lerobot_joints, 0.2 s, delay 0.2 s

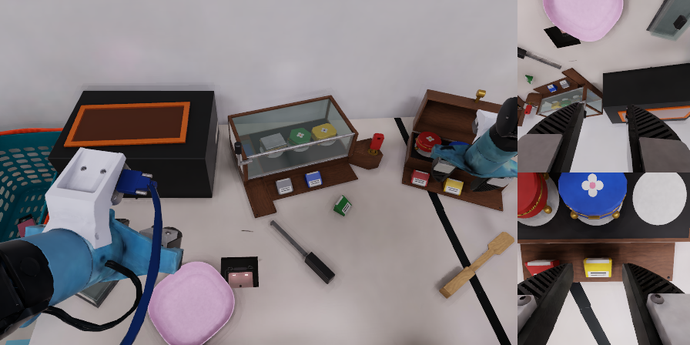R joints -21 108 -74 -2 44 7, 398 -437 186, 27 -13 -95, -41 -91 0, 55. L joints -61 54 -53 30 66 -51, 209 150 365, 62 -17 -77, 26 97 0, 48. Camera -15 15 752, 63 -4 -77, -6 -100 0
{"right_j1.pos": -21.1, "right_j2.pos": 108.1, "right_j3.pos": -74.3, "right_j4.pos": -2.2, "right_j5.pos": 43.5, "right_j6.pos": 6.7, "right_grip.pos": 58, "left_j1.pos": -60.9, "left_j2.pos": 54.3, "left_j3.pos": -52.6, "left_j4.pos": 29.8, "left_j5.pos": 66.1, "left_j6.pos": -50.7, "left_grip.pos": 50}

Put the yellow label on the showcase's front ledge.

{"right_j1.pos": -20.6, "right_j2.pos": 110.2, "right_j3.pos": -73.4, "right_j4.pos": -3.1, "right_j5.pos": 39.9, "right_j6.pos": 7.8, "right_grip.pos": 59, "left_j1.pos": -60.9, "left_j2.pos": 54.3, "left_j3.pos": -52.6, "left_j4.pos": 29.8, "left_j5.pos": 66.1, "left_j6.pos": -50.7, "left_grip.pos": 50}
